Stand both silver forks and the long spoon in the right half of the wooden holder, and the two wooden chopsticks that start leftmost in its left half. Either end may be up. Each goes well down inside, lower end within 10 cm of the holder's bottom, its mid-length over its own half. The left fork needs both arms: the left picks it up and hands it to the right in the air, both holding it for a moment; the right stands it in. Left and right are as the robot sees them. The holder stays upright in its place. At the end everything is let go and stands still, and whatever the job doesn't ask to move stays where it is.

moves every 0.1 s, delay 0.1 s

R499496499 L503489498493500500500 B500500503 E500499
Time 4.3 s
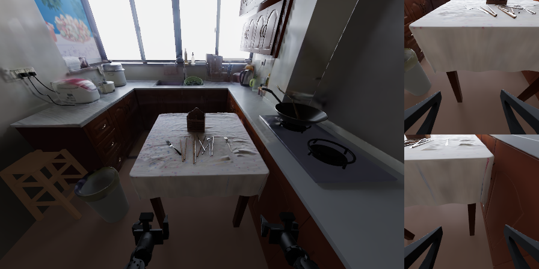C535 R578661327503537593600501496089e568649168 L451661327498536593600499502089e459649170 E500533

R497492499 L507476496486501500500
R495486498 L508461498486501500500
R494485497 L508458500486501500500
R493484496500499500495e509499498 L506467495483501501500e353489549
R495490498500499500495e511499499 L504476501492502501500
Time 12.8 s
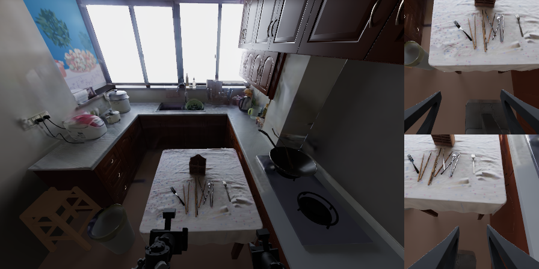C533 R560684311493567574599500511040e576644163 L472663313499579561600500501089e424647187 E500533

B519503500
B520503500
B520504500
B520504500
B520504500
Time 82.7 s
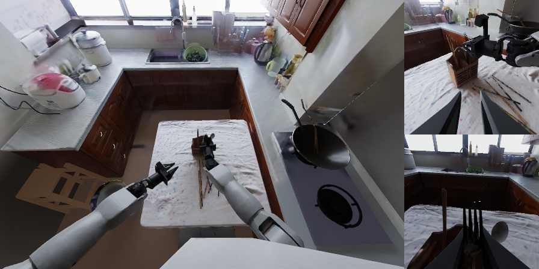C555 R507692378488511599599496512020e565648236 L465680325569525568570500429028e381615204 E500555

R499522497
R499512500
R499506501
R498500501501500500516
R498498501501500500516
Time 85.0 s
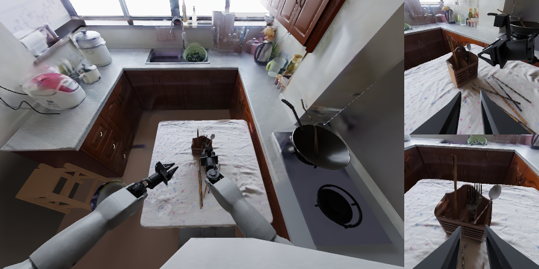C555 R509691354488538592599498514034e573650215 L465680325569525568570500429028e381615204 E500555

R504499490496500500500
R504499491
R504498492498501501500
R504499492497501501500
R503499492497500500500
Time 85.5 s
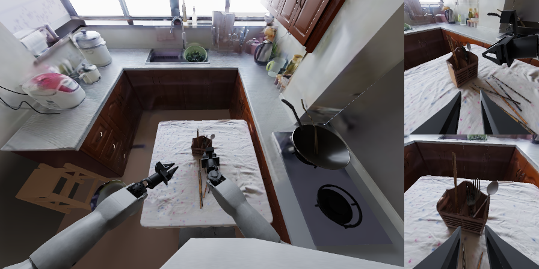C555 R510690350488543590599499514034e575650211 L465680325569525568570500429028e381615204 E500555

R502498494
R502499497
R502501499
hold
hold
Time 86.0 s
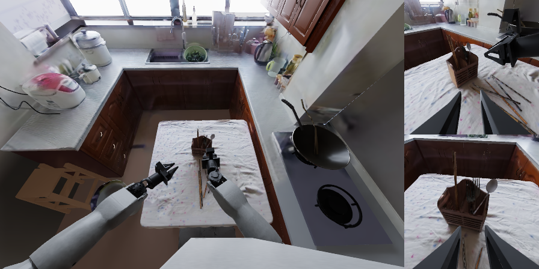C555 R511690349488544589599499514034e575650210 L465680325569525568570500429028e381615204 E500555

hold
hold
hold
hold
hold
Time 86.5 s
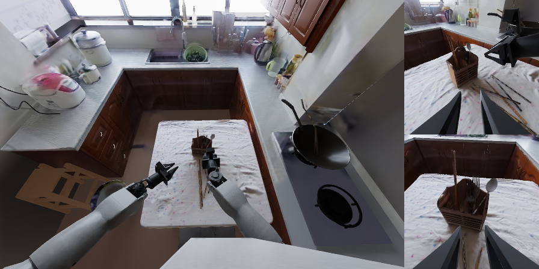C555 R511690349488544589599499514034e575650210 L465680325569525568570500429028e381615204 E500555

hold
hold
hold
hold
hold
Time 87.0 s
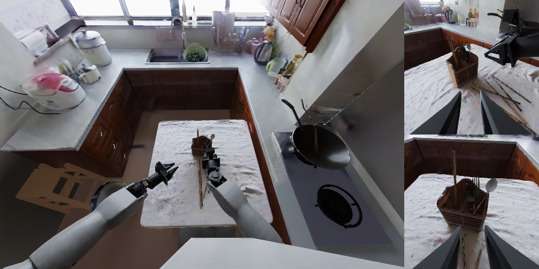C555 R511690349488544589599499514034e575650210 L465680325569525568570500429028e381615204 E500555

done
